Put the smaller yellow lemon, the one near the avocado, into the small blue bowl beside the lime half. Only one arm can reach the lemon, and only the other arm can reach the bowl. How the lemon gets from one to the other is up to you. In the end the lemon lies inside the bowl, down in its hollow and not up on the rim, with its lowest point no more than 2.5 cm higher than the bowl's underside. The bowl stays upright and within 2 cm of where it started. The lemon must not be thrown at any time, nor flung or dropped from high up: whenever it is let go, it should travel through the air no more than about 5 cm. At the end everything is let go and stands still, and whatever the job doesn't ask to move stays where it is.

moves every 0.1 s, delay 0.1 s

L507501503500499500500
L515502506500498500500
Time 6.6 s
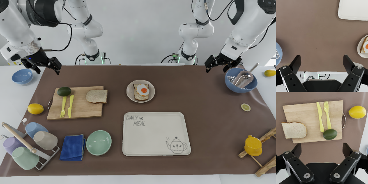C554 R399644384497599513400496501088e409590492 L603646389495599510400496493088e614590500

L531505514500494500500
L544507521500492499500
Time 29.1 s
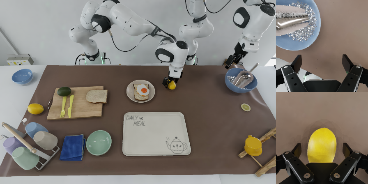C554 R565722429500600500414500448088e461619476 L652675429501600499415500448084e616591544

hold
R500500501501500501460
R500500501501500501460
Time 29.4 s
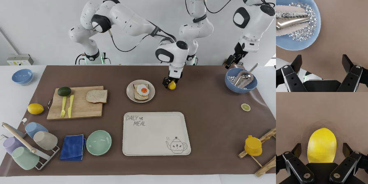C554 R565722429500600500414500448088e462619476 L652675429501600499415500448084e616591544

R499500501501500501460
R499500501500500500460
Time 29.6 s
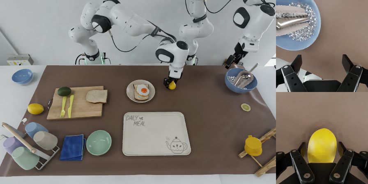C554 R565722429500600500414500448064e462619476 L652675429501600499415500448084e616591544

R499499501500500500460
R499500501500500500460
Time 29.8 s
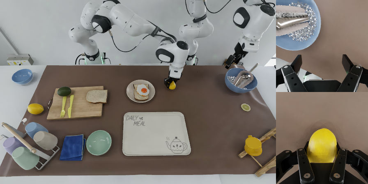C554 R565722429500600500414500449053e462619476 L652675429501600499415500448084e616591544

R499500501500500500460
R499500501500500500460
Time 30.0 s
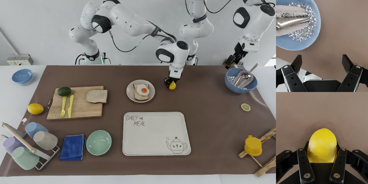C554 R565722429500600500414500448053e462619476 L652675429501600499415500448084e616591544

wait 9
R499492501
R499484501
R499465501
R498447501
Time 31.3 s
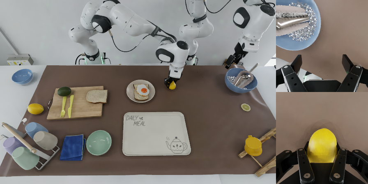C554 R565722429500600500414500448053e462619476 L652675429501600499415500448084e616591544

R493427501
R487415501
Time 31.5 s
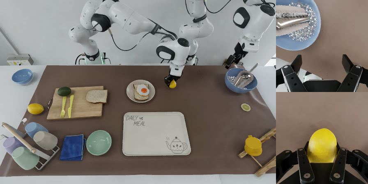C554 R565716428499600499414499449053e461617477 L652675429501600499415500448084e616591544

R466416501502501499490
R446422500503502499490
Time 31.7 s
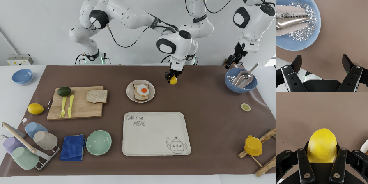C554 R563704428499600498414498450053e458613480 L652675429501600499415500448084e616591544

R422445498503502499490
R405466498503501499490
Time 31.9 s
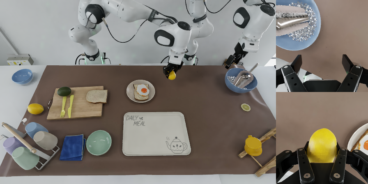C554 R557692427499600498412498452053e453607482 L652675429501600499415500448084e616591544

R394484501502501499490
R391494502501502498490
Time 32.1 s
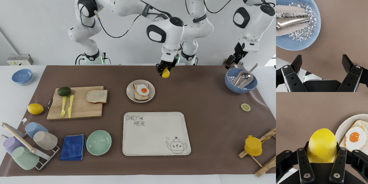C554 R545687425498600500412498453053e445601486 L652675429501600499415500448084e616591544

R391498503501502498490
R391498502500503497490
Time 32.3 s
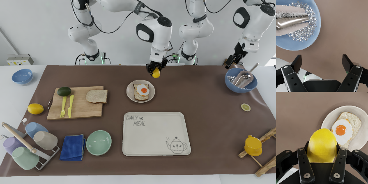C554 R529687424498600501411498455053e436595492 L652675429501600499415500448084e616591544

R393496502500503497490
R396495501499504496490
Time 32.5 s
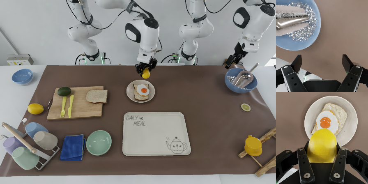C554 R513687423497600501410498457053e429590498 L652675429501600499415500448084e616591544

R398495501499504496490
R400494501499504496490
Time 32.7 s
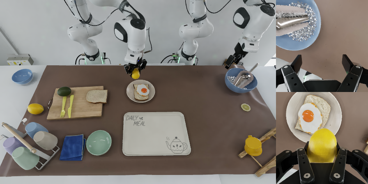C554 R498687422496600502408497460053e422588505 L652675429501600499415500448084e616591544

R401494501499504495490
R403494501498504495490
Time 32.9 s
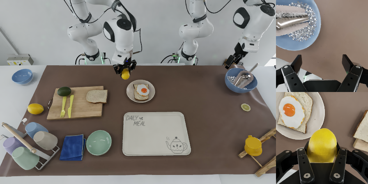C554 R482687422496600502407497463053e417586512 L652675429501600499415500448084e616591544

R404494501498504495490
R405495502498504495490
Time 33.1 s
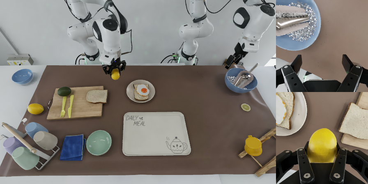C554 R467687421496600503406497467053e412586518 L652675429501600499415500448084e616591544

R405495503497504496490
R404494502497504497490
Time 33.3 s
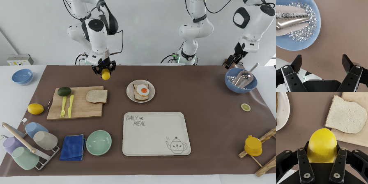C554 R452687421498600504405499470053e409586523 L652675429501600499415500448084e616591544

R402494503496504498490
R402494504496504498490
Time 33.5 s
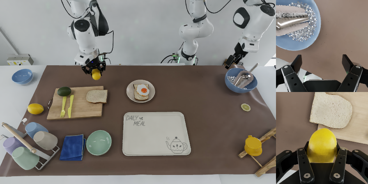C554 R438687421499600504403500474053e406587528 L652675429501600499415500448084e616591544

R402494506497503498490
R403494507497503499490
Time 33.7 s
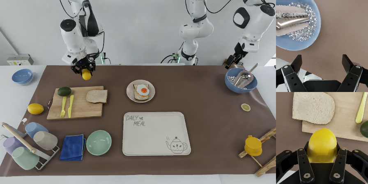C554 R423687421499600503402500478053e404587532 L652675429501600499415500448084e616591544

R403494509497503499490
R404494511497503499490
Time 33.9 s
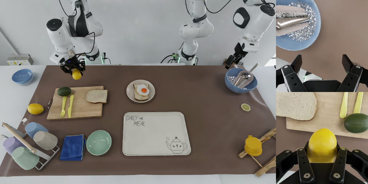C554 R407687421500600503402500481053e403588535 L652675429501600499415500448084e616591544

R404494513497503499490
R404493515497502500490
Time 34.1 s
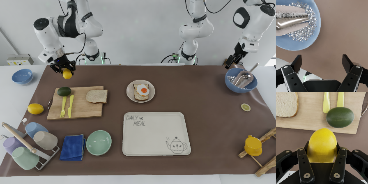C554 R393688423500600503401501484053e402588536 L652675429501600499415500448084e616591544

R404492515497502500490
R404491514497502500490
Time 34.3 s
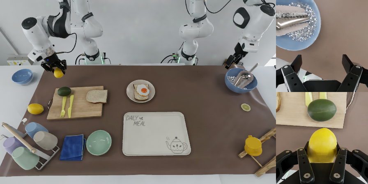C554 R378688426501600503401501487053e402589537 L652675429501600499415500448084e616591544

R403491515498502500490
R401493515498502501490
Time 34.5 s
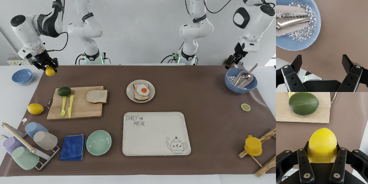C554 R365687429501600501401502490053e401589538 L652675429501600499415500448084e616591544

R398496515
R396498514500501502490
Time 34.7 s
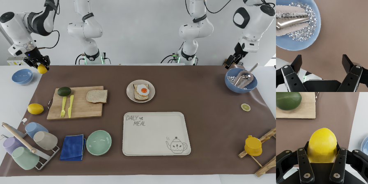C554 R351686433502600500400502492053e400589537 L652675429501600499415500448084e616591544

R394500515
R393502515502500503490
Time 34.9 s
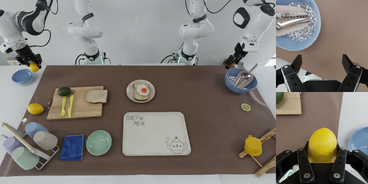C554 R337686436502600498400502494053e399588534 L652675429501600499415500448084e616591544

R402509513502500502490
R412515509
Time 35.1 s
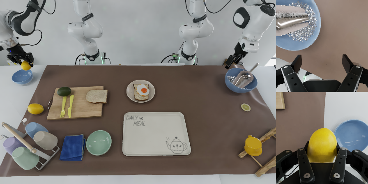C554 R323687440501600499400501495053e397588528 L652675429501600499415500448084e616591544

R430525505
R444533502502498502490
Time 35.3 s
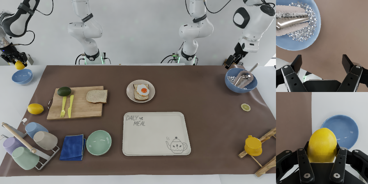C554 R311689443502600499400502495053e395587521 L652675429501600499415500448084e616591544

R463534499502498502490
R475533498501498502490
